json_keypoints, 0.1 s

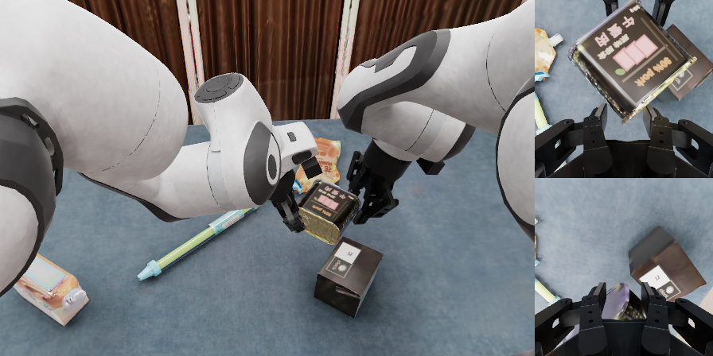R 433 -185 160, -10 30 -95, -97 -26 1, 40. L 414 -67 162, 8 -35 -93, -97 -26 1, 41. Camera -96 -9 814, 68 -1 -73, -2 -100 0
{"right": {"points": [444.1, -221.8, 273.3, 461.5, -177.6, 159.1, 403.7, -193.2, 160.0]}, "left": {"points": [404.1, -25.6, 274.4, 384.8, -74.9, 162.5, 443.4, -59.3, 162.0]}}

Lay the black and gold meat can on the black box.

{"right": {"points": [399.8, -224.7, 278.5, 417.1, -175.0, 166.5, 359.2, -190.1, 166.9]}, "left": {"points": [363.3, -67.8, 287.8, 345.1, -117.5, 175.9, 403.8, -102.9, 176.3]}}
